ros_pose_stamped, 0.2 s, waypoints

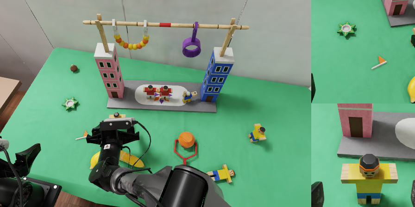R 271 131 77, 84 24 -49, 27 -96 0, 82. L 99 302 240, 80 -1 -60, 2 -100 4, 100. Camera 10 -66 724, 49 11 -86, 21 -98 0
right_pose: {position: {x: 0.2709, y: 0.1309, z: 0.0775}, orientation: {x: -0.856, y: -0.119, z: -0.499, w: 0.069}}
right_gripper: {position: 0.0816}
left_pose: {position: {x: 0.0990, y: 0.3017, z: 0.2404}, orientation: {x: 0.896, y: 0.017, z: 0.444, w: 0.015}}
left_gripper: {position: 0.0998}

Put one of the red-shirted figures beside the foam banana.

right_pose: {position: {x: 0.2873, y: 0.1232, z: 0.1109}, orientation: {x: -0.853, y: -0.108, z: -0.500, w: 0.099}}
right_gripper: {position: 0.0643}
left_pose: {position: {x: 0.0990, y: 0.3016, z: 0.2404}, orientation: {x: 0.896, y: 0.017, z: 0.444, w: 0.015}}
